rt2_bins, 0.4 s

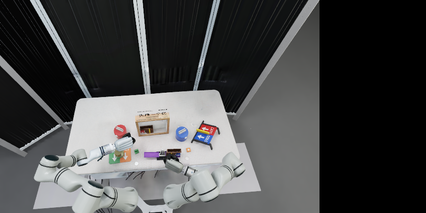R 263 -125 68, 74 4 -67, 4 99 11, 21, tips -15 98 108, -32 117 133, -29 87 77, -41 86 60, -60 81 54. L 380 144 136, 62 -4 -78, -9 -100 -2, 20, tips 16 95 109, 41 112 136, 36 84 80, 49 85 63, 64 81 53. Camera -121 -46 1233, 55 -2 -83, -6 -100 -1

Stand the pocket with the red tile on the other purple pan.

0 126 122 149 124 137 139 191 128 128 128 128 128 128 128 128 128 128 128 128 128 128 128 140 96 113 128 119 135 210 128 128 128 128 128 128 128 128 128 128 128 128 128 128 128
